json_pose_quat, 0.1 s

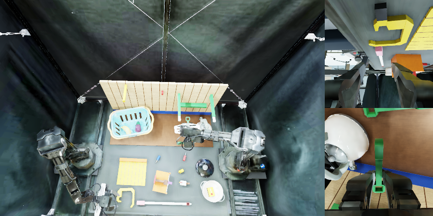R 218 -172 105, 47 -21 -86, 0 97 -24, 11. L -230 230 91, -7 -74 -66, 100 -9 0, 44. Camera -216 12 1228, 44 -1 -90, 2 -100 2
{"right": {"position": [0.218, -0.172, 0.105], "rotation": [0.243, -0.029, 0.963, -0.117], "gripper": 0.011}, "left": {"position": [-0.230, 0.230, 0.091], "rotation": [0.277, 0.673, 0.616, -0.302], "gripper": 0.044}}

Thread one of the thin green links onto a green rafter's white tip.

{"right": {"position": [0.208, -0.157, 0.133], "rotation": [0.382, -0.033, 0.910, -0.157], "gripper": 0.000}, "left": {"rotation": [0.277, 0.673, 0.616, -0.301]}}
